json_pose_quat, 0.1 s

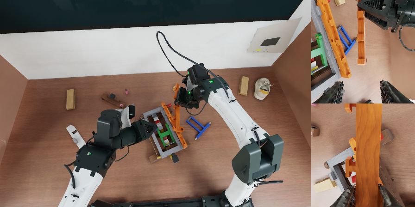R 422 -83 196, 26 40 -88, -18 -87 -45, 19. L 277 51 281, 42 -74 -52, -4 -59 80, 39. Camera 57 43 865, 48 -3 -88, -7 -100 -1
{"right": {"position": [0.422, -0.083, 0.196], "rotation": [0.221, -0.962, 0.117, -0.106], "gripper": 0.019}, "left": {"position": [0.277, 0.051, 0.281], "rotation": [0.444, 0.870, 0.079, 0.201], "gripper": 0.039}}

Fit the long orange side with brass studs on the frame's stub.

{"right": {"position": [0.410, -0.047, 0.239], "rotation": [0.265, -0.949, 0.116, -0.128], "gripper": 0.000}, "left": {"position": [0.277, 0.052, 0.281], "rotation": [0.445, 0.869, 0.079, 0.201]}}
